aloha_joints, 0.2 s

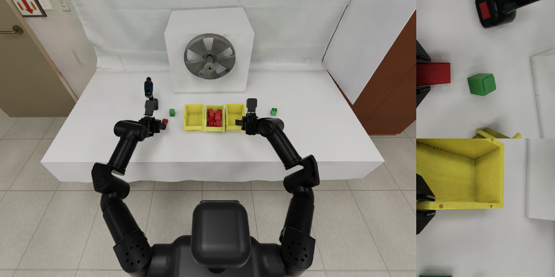R joints -80 -28 58 -64 -103 53 -53, 714 -201 69, 77 -3 -64, -4 -100 0, 10. L joints -83 39 -68 -57 78 52 4, 741 295 28, 75 -18 -64, -24 -97 0, 31. Camera -94 18 923, 62 0 -78, -1 -100 -1
[-1.446, 0.685, -1.186, -0.998, 1.362, 0.906, 0.074, 0.30, -1.405, -0.497, 1.021, -1.116, -1.790, 0.923, -0.930, 0.10]

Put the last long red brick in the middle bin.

[-1.446, 0.688, -1.187, -0.999, 1.362, 0.903, 0.071, 0.00, -1.405, -0.497, 1.021, -1.116, -1.790, 0.923, -0.930, 0.00]
